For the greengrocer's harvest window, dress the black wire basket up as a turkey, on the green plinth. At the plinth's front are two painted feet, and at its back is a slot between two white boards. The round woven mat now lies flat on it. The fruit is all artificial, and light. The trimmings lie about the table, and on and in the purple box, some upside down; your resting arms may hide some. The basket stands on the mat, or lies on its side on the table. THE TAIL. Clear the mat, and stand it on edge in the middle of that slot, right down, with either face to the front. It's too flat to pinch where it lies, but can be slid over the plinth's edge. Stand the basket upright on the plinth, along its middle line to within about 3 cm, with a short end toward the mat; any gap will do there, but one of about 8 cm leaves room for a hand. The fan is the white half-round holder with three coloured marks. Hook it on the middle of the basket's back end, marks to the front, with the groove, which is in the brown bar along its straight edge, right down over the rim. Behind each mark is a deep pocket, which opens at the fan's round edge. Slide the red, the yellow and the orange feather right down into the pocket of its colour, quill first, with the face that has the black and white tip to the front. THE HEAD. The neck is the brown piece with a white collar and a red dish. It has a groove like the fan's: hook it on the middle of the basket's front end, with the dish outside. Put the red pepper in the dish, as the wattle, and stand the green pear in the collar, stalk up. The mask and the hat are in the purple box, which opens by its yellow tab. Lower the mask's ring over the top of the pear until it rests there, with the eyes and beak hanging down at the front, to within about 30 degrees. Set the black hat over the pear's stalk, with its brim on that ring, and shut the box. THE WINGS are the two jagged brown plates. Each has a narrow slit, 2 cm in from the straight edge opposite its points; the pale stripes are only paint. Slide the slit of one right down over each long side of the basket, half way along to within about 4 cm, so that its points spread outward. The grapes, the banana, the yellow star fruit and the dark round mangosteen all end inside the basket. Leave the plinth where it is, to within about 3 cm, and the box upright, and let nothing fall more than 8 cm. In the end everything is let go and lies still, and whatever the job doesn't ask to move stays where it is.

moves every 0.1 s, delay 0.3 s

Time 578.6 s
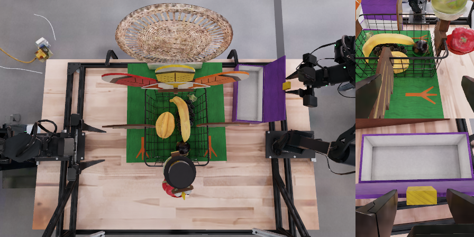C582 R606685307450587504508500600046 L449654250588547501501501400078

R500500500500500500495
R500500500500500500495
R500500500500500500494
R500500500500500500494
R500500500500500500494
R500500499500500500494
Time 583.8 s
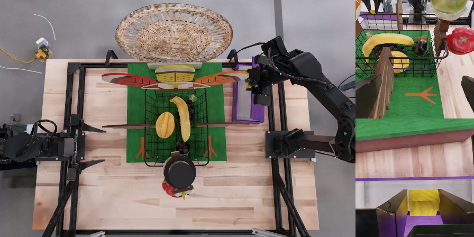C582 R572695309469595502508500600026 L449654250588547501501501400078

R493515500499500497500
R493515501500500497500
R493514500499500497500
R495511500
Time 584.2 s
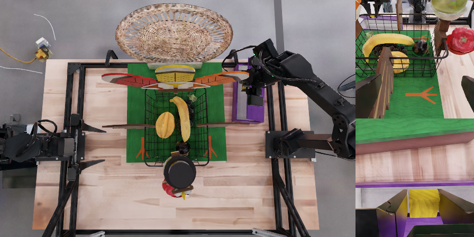C582 R569700309472596502507500600026 L449654250588547501501501400078

R497512501500500498500
R497513500500500498500
R498514501500500497500
R498512500
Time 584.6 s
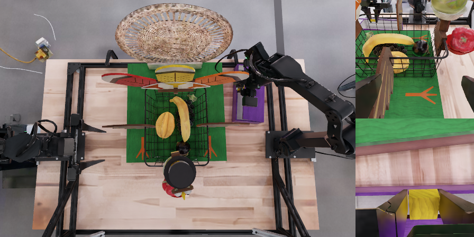C582 R567704309475597502508500600026 L449654250588547501501501400078

R498511500499500498500
R499511500
R498510500499500498500
R499508500
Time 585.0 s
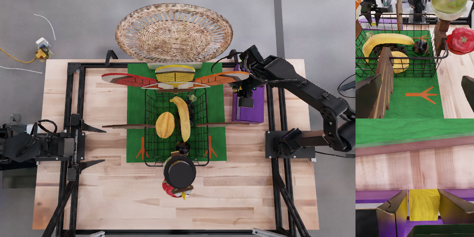C582 R565709309477597502507500600026 L449654250588547501501501400078

R500508500500500498500
R501508500
R500507499
R500506500499500498500
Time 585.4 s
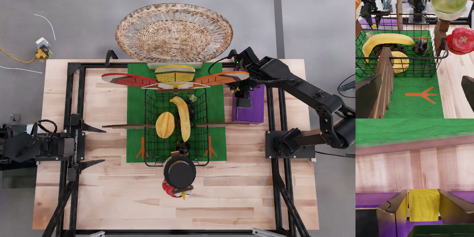C582 R564712309479598501507501600026 L449654250588547501501501400078

R500506500
R501506500
R501506499
R501506500500500499500
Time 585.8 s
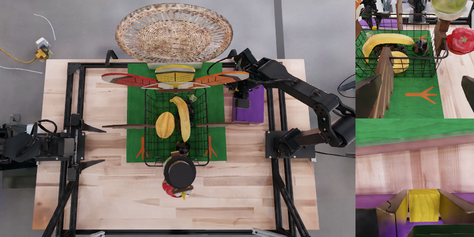C582 R564714309480598501507501600026 L449654250588547501501501400078

R501506500
R501507499500500498500
R501507500
R500507499
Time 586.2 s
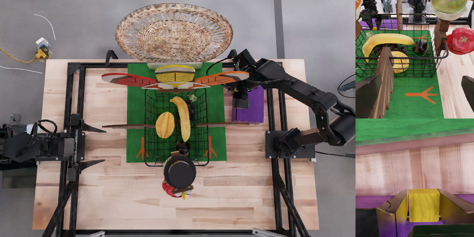C582 R564716309481598501507501600026 L449654250588547501501501400078

R501506499499500498500
R501504499
hold
hold
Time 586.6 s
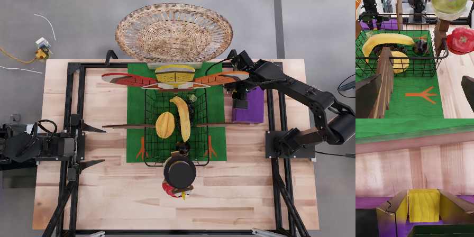C582 R564718309482598501507500600026 L449654250588547501501501400078

hold
R501501500500500500520
R501501500500500500520
R500501499500500500514
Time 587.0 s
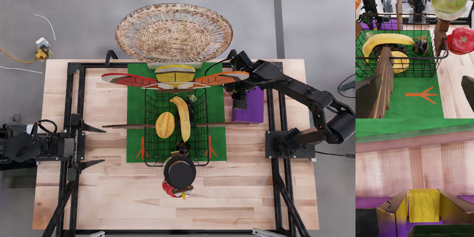C582 R564718309483599501507500600026 L449654250588547501501501400078

hold
hold
hold
hold
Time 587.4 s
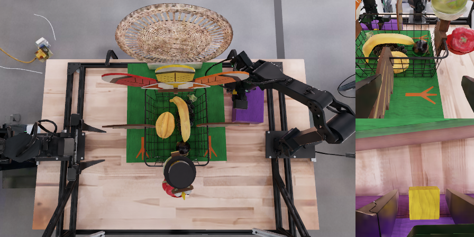C582 R565719309484599501508500600045 L449654250588547501501501400078

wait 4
R502487501
R506464500
R508456500
R505475498
R501494500
hold
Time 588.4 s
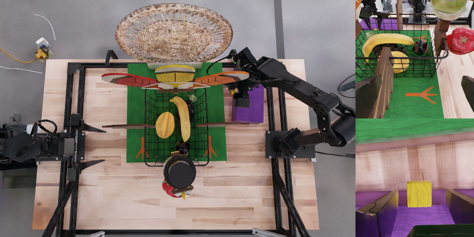C582 R566708309484599501508500600045 L449654250588547501501501400078

hold
hold
hold
hold
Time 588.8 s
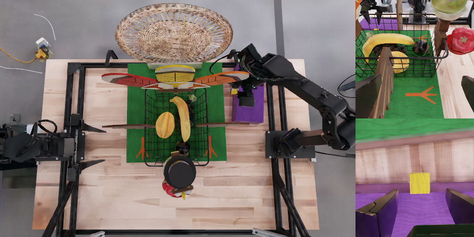C582 R566706309483599501508500600045 L449654250588547501501501400078

hold
hold
hold
hold
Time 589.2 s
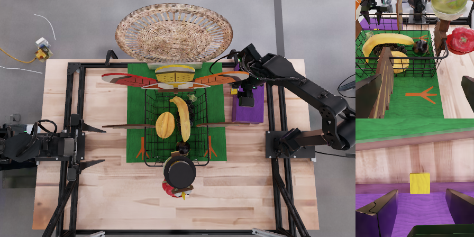C582 R566706309483599501508500600045 L449654250588547501501501400078

hold
hold
hold
hold
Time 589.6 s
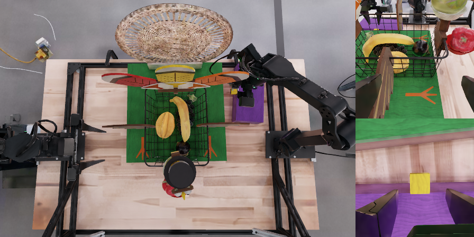C582 R566706309483599501508500600045 L449654250588547501501501400078

hold
hold
hold
hold
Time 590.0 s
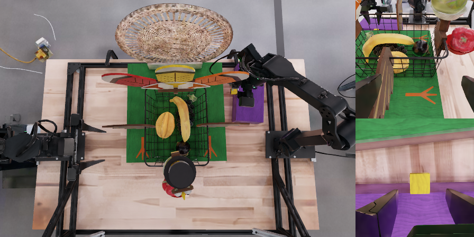C582 R566706309483599501508500600045 L449654250588547501501501400078

done
